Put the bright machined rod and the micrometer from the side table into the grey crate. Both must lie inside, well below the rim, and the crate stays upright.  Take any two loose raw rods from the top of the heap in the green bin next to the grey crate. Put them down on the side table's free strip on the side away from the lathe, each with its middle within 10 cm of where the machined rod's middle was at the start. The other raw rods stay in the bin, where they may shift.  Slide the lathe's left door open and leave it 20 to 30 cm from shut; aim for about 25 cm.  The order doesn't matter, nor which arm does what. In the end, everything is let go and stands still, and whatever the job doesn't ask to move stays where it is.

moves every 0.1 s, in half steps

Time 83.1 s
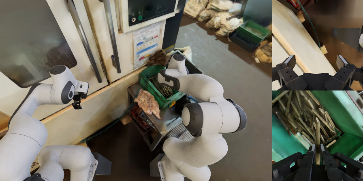C558 R566742412501600507599500487009e571627300 L413714359502600501498501400085e410631240

R523448379496538500491
R525454385496534500491
R526462384497534499491
R526470384498534501491
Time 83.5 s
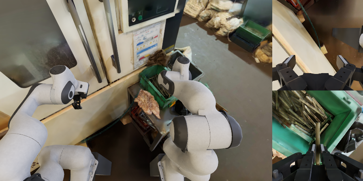C558 R571735397502600505594500466009e556623285 L413714359502600501498501400085e410631240

R523478393501530502491
R517492392501528502491
R512504391502528503491e434512405
R504508402500526504491e445512416
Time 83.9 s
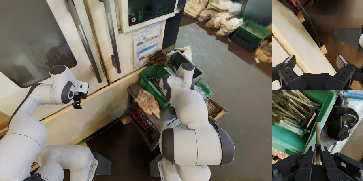C558 R575735384503600504588499453009e547624274 L413714359502600501498501400085e410631240

R502524406500526504491
R498536410501528506491
R497538420501526506491
R496550428503526505491
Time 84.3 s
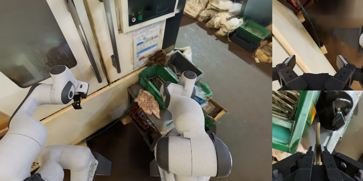C558 R577741372502600501582499443009e543625268 L413714359502600501498501400085e410631240

R496560435503528505491
R495564440503526505491
R493574449502526503491
R488582456502524503491
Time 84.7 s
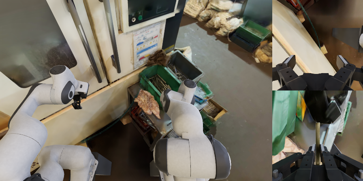C558 R579751363503600501575499433009e543625268 L413714359502600501498501400085e410631240

R483588464500524504491
R481598472500524504491
R480604482500524507491
R482604490500524507491
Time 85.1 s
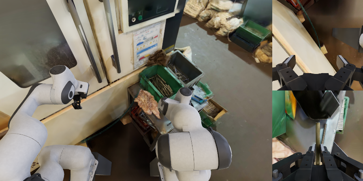C558 R578761359505600501568497427009e544624272 L413714359502600501498501400085e410631240

R482602497501522506491
R485594502503518505491
R484582505502514503491
R484570505503512505491
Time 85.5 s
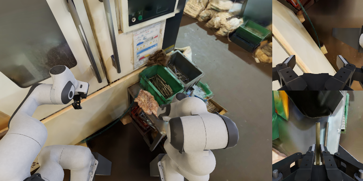C558 R577775359507600502562497421009e556624287 L413714359502600501498501400085e410631240

R486550504502510508491
R487540505502510508491
R490532506504508507491
R490528511505508504491
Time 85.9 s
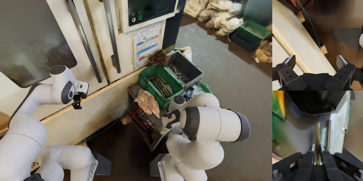C558 R575781358508600504560499420009e569625294 L413714359502600501498501400085e410631240

R494522510503508505491
R496522512501506506491
R495522515500506504491
R497522514
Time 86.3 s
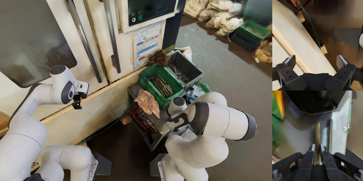C558 R575783359507600506558501418009e577626297 L413714359502600501498501400085e410631240

R496522512501506502491
R497522511
R499516510
R502512511
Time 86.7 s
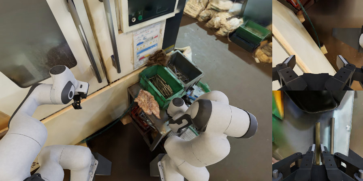C558 R574785359507600506556501417009e580628299 L413714359502600501498501400085e410631240

R502508511
R503506510
R504506507
R504506507
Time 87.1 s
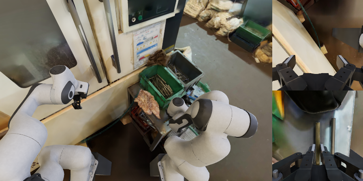C558 R574785360507600506556502417009e580628300 L413714359502600501498501400085e410631240

R503506505
R502506503
R501504502
hold
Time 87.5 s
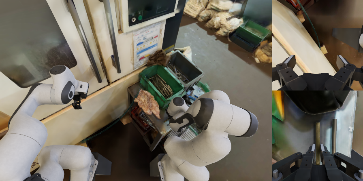C558 R574786360506600506556502417009e582629301 L413714359502600501498501400085e410631240

hold
hold
hold
hold
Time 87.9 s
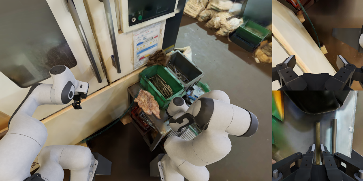C558 R574787360506600506556502417009e582629301 L413714359502600501498501400085e410631240

hold
hold
R500498500501500497516
R500498500501500497516
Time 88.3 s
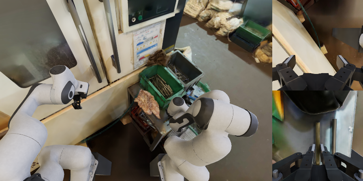C558 R574787360506600506556501417009e582629301 L413714359502600501498501400085e410631240

R501498502501500497516
R503498501500500500506
R504498500
R505498497
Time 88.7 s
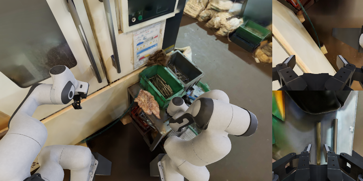C558 R574786361506600506556501417025e582629301 L413714359502600501498501400085e410631240

R505498497
R505498497
R503498498
R503498498
hold
R502480496
R502462496497500499500
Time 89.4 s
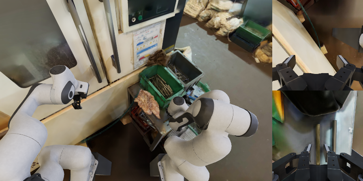C558 R575786361505600505555502416025e581628300 L413714359502600501498501400085e410631240

R506438490496498498509
R511420479497496495509
R517410469499496491508e291468376
R520398463501496490500e293478353
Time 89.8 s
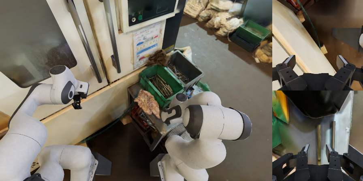C558 R575780362502600503554501416034e571625295 L413714359502600501498501400085e410631240

R512394462506496490500e311488340
R506392466508496490500e334498331
R500412477511496491500e379504360
R502440485508496490500
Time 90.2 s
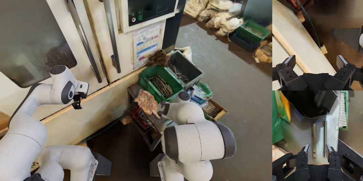C558 R577767358505600505555501417034e549623277 L413714359502600501498501400085e410631240

R503472486504498495500
R500494488
R497504490
R494506494
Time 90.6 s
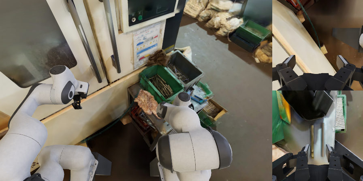C558 R578764357508600506556501417034e545624271 L413714359502600501498501400085e410631240

R491504496
R492504498
R493502500
R496502500
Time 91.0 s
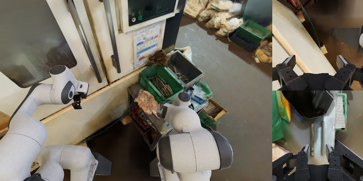C558 R577765357507600506556501417034e545624271 L413714359502600501498501400085e410631240

hold
hold
hold
L508486505501506506483
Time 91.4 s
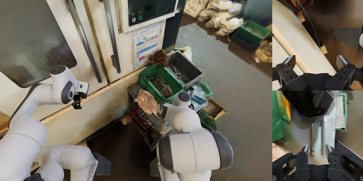C558 R577765357507600506556501417034e545624271 L413714359502600501498501400084e410631240

L513472511500514512483
L526452520501524521485
L533436524501532530500
L538424529502538534500
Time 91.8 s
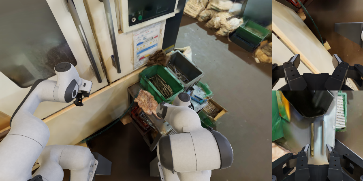C558 R577765356506600506556501417034e545624271 L417708361494600505488504401068e411631240

L541418534501540537500
L541416538502542538500
L542414543502542538500
L544414546505542539500
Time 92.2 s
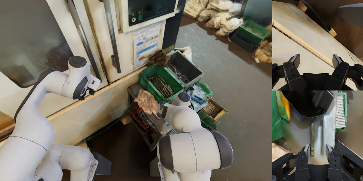C558 R577765356506600506556501417034e545624271 L424694366478597513467505406068e411630241

L545414548505542539500
L545414548508542537500
L545412548508542537500
L543412549512542535500
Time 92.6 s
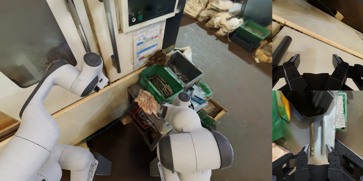C558 R577765356506600506556501417034e545624271 L431681372466590526447505415068e412629243

L541412550512540535500
L538414552515540533500
L538416556517542532500
L536420560520542530500
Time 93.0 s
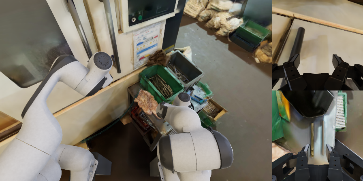C558 R577765356506600506556501417034e545624271 L436667378459581542431503428068e413629243

L534424561522542529500
L525430562523540526500
L518432561523540523500
L506440561522536522500
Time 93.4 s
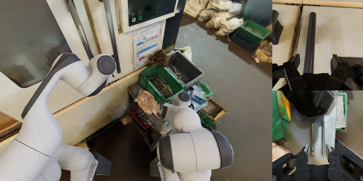C558 R577765357506600506556501417034e545624271 L441656387461570560418502443068e412629243

L495444561521534520500
L483458557516526516500
L478474548512520512500
L478486541508514509500
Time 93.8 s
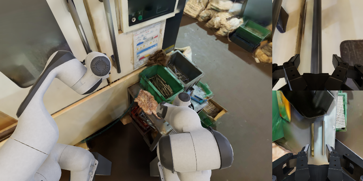C558 R577765357506600506556501417034e545624271 L439648395465562570411502454068e411629244

L483494534507512508500
L485500530504508507500
L487502529504508507500
L487504529501506506500
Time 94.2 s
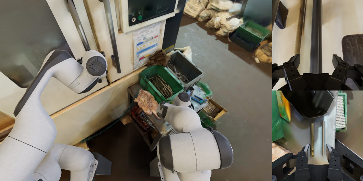C558 R577765357506600506556501417034e545624271 L438646398467559573410502457068e411629244

L485504530501506506500
L485504530501504506500
L486504532501504506500
L489504525501504506500
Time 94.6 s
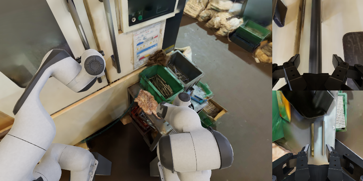C558 R577765357506600506556501417034e545624271 L436646399467559574409502458068e411628245

L493504520
L494504517
L496504516
L496504516
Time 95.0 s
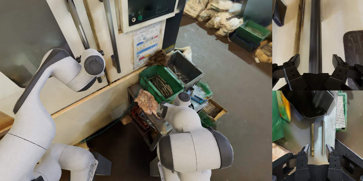C558 R577765357506600506556501417034e546624271 L436646401467558575409501459068e411628245

L497506514
L497506511
L499502505
hold
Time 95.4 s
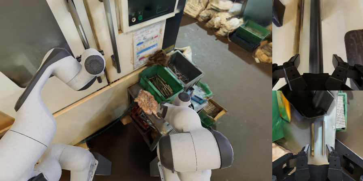C558 R577765357506600506556501417034e546624271 L435647402467558575408500460068e411628247

L499496498
L501496497
L501496497
L501496497
L501496497
L501496497
L499496498
hold
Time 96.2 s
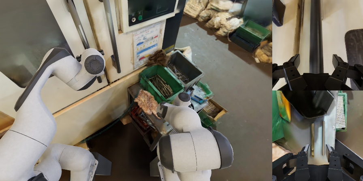C558 R577765357506600506556501417034e546624271 L436647402467557575408500460068e411628247

hold
hold
hold
L499500498500500500460
L499500498500500500460
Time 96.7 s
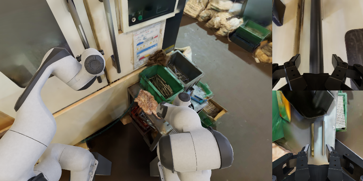C558 R577765357506600506556501417034e546624271 L436647402467557575408500460058e411628247

L499500498500500500460
L499500498500500500460
L499500498500500500465
L499500498500500500473
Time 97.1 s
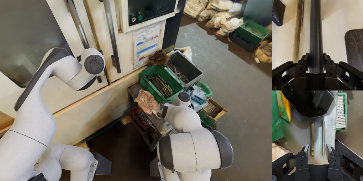C558 R577765357506600506556501417034e546624271 L435647402467557575408500460027e411628246

L499500498500500500473
L499500498500500500473
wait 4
L488500491
L477500481
L454500467
L431500450
L407500434
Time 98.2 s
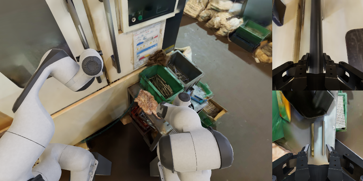C558 R577765357506600506556501417034e546624271 L434647402469557576407501462027e409629245

L385500420
L380500416497494502490
L372500411497492502490
L372500411497492502490
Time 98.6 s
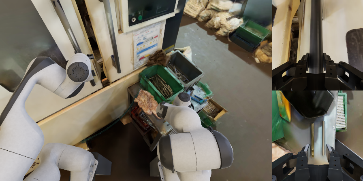C558 R577765357506600506556501417034e546624271 L423647394470557576407501463027e405633236

L376500413497492502490
L377500415497492502490
L378500417497492502490
L381500417496492500490
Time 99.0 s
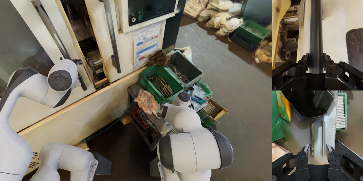C558 R577765357506600506556501417034e546624271 L411647386470557577407501462027e400640226

L381500417496492500490
L381500417496492500490
L384500418497494502490
L386500422498494501490
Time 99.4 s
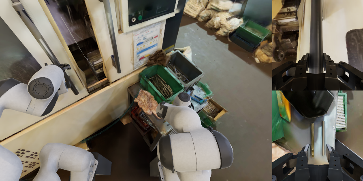C558 R577765357506600506556501417034e546624271 L398647377470557576407501462027e397648218

L393500426498494501490
L404500434499494503490
L423498446499492503490
L435498453499492503490
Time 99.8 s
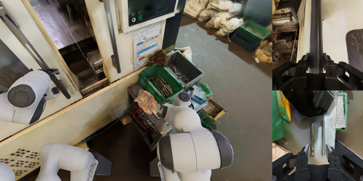C558 R577765357506600506556501417034e545624271 L388647370470558576407501462027e394656213

L446498460499494503490
L452498466499494503490
L455498468499494503490
L455498468499492503490
